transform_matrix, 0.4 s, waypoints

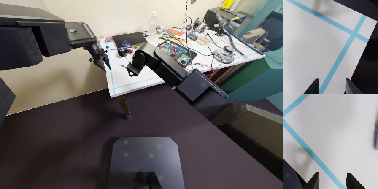R 586 86 84, 19 39 -90, 90 -44 0, 29. L 627 239 76, -41 -43 -81, -73 68 1, 29. Base. Camera 220 26 470, 50 1 -86, 0 -100 -1
right matrix: 0.395 0.899 0.192 0.586 0.808 -0.439 0.393 0.086 0.437 0.000 -0.899 0.084; gripper: 0.029
left matrix: -0.545 -0.732 -0.408 0.627 -0.594 0.681 -0.429 0.239 0.592 0.008 -0.806 0.076; gripper: 0.029
base: 0.000 0.000 0.000

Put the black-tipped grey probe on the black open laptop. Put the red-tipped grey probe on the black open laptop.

right matrix: 0.396 0.898 0.192 0.586 0.808 -0.440 0.392 0.086 0.437 0.000 -0.899 0.084
left gripper: 0.030
base: 0.015 -0.013 0.015
